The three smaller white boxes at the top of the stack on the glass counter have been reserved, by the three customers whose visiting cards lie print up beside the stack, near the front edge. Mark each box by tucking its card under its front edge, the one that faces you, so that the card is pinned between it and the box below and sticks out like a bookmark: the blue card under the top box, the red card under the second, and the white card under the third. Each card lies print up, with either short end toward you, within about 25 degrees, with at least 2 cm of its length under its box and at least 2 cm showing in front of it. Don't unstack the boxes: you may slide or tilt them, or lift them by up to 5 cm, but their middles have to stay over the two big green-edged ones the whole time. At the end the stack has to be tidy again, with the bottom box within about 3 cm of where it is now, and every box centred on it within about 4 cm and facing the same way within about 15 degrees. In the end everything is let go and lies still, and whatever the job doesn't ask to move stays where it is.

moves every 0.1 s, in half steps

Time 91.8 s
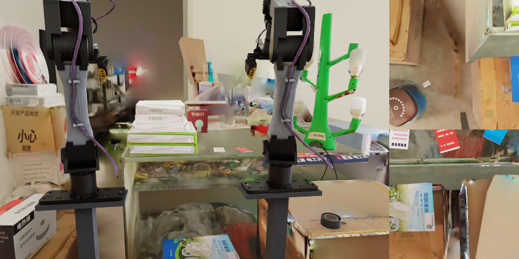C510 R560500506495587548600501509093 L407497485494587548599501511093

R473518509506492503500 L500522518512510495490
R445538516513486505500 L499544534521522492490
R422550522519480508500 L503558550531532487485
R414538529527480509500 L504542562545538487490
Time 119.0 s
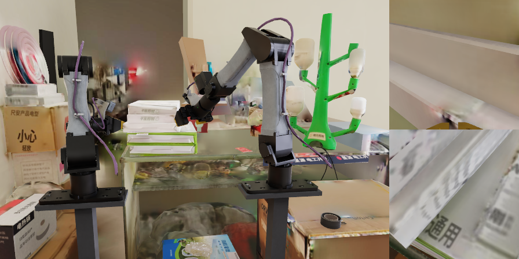C510 R489546532450560562579502561087 L423543537575506565565510424000

R463470530520484514500 L579530466475502488500
R471460527520486514500 L560530476475502490500
R474454521520488514500 L542530482475500490500
R478448516520488514500 L531530489475500490500
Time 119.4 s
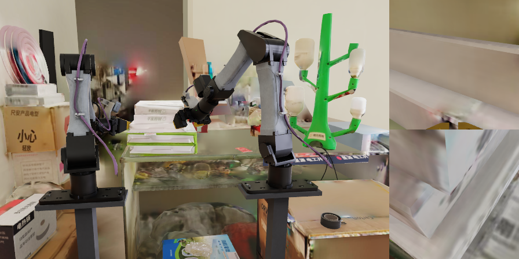C510 R488548534448560562578502563087 L428543535576506564564509423000

R477446514520490514500 L527532489475498490500
R479450512517490512500 L527532489475500490500
R481450512517490512500 L527532489475500490500
R483454512515492511500 L525532489475500492500
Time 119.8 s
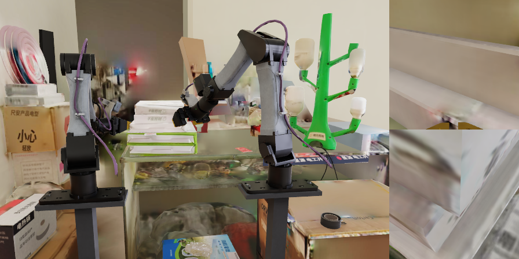C510 R486545535446556562576502565087 L429543535575506566565508425000

R489464509513494509500 L523530490477502492500
R492472505509496507500 L517530490479504494500
R496482502506498503500 L507528493481502494500
R500488500 L501526494485500495500
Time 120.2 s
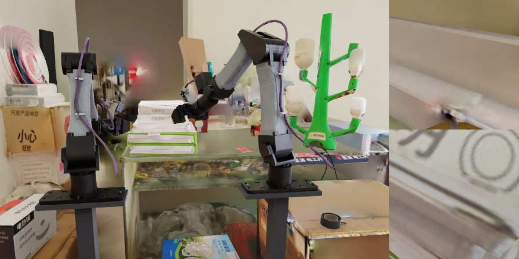C510 R484542536442552563574502567087 L432545534576508565565502424000

R502492498 L499520494490500497500
R502494498 L500512496494502499500
R502494498 L498506498
R502494498
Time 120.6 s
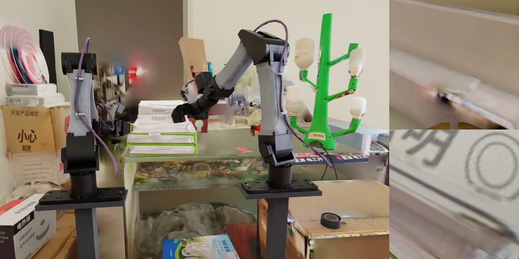C510 R484541536442551563574502567087 L432547534576510564565497424000

R502498498
hold
R502504498
R502506498 L498496500
R502506498 L498496500
R502506498 L498496500
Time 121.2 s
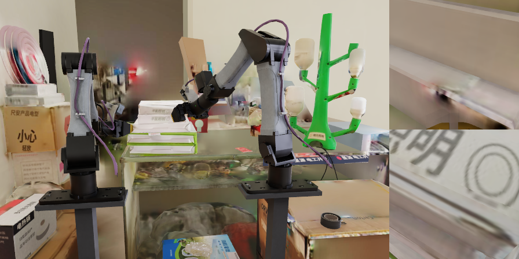C510 R484541536442551564574501567087 L432547533576511564565497424000

R502506498 L498496502
R502506500 L498496502
R504506500 L498496502
R488504499 L468492479
R474504499 L435486456
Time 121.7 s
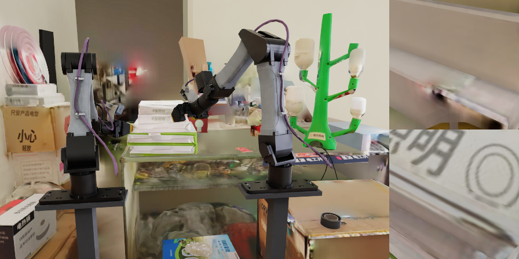C510 R484541536442551564575501567087 L432547532578510561562498421000

R462504498 L411480455
R449504495 L394472462500490500500
R442510486 L407466477502488502500
R443522478494504499500 L426468487502490502500
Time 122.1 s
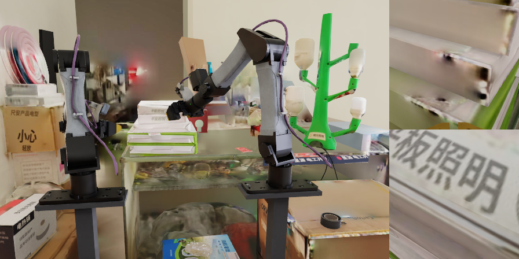C510 R480538535443549566576499565087 L421546525580508559560496420000

R435522470492500499500 L448472501502490504500
R424522459492496501500 L460476506500488504500
R419520456492492503500 L469480507501486506500
R423520457492490503500 L469480509503484506500
